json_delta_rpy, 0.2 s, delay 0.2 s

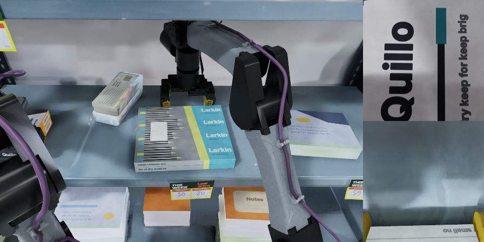R 400 -23 20, 12 -1 -99, 5 -100 1, 93. L 238 377 21, 49 0 -87, 2 -100 1, 72. Camera -246 4 510, 76 -1 -65, -1 -100 1

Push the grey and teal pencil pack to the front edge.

{"right": {"position": {"x": -3.8, "y": -1.9, "z": -0.5}, "rotation": {"roll": 0.1, "pitch": 0.3, "yaw": -0.2}}, "left": {"position": {"x": -7.3, "y": -0.1, "z": -0.7}, "rotation": {"roll": 0.0, "pitch": 0.1, "yaw": 0.1}, "grip": 0.34}}
